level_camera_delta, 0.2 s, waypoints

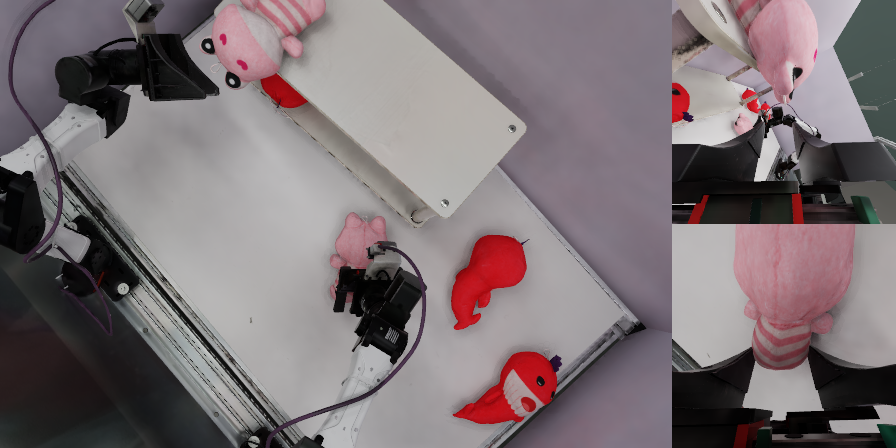R 40 1147 -66, -25 84 48, 96 29 -1, 79. L -217 855 275, 98 -20 -5, -20 -90 -38, 46. Camera 1191, 0 100 6, 100 0 0

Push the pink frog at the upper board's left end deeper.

R499506498499499500459 L505479502490476507458
